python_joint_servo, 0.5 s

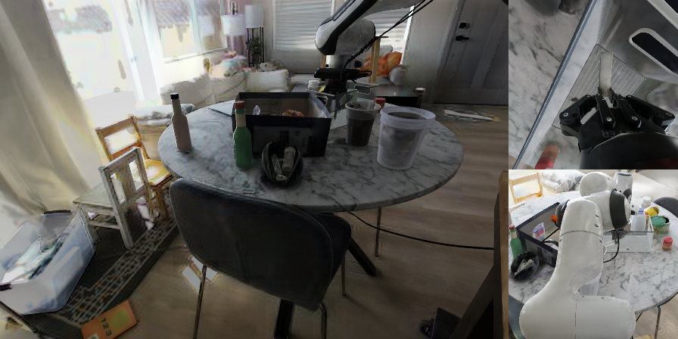R joints -19 61 -16 -63 20 119 39, 668 -354 24, -2 7 -100, 97 23 0, 21. Camera 271 570 332, 58 -65 -49, -76 -64 -4
arm.servo_j([-0.330, 1.058, -0.275, -1.096, 0.347, 2.077, 0.675])
arm.gripper.move(0.021)

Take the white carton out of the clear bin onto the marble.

arm.servo_j([-0.320, 0.985, -0.298, -1.113, 0.324, 2.033, 0.674])
arm.gripper.move(0.020)
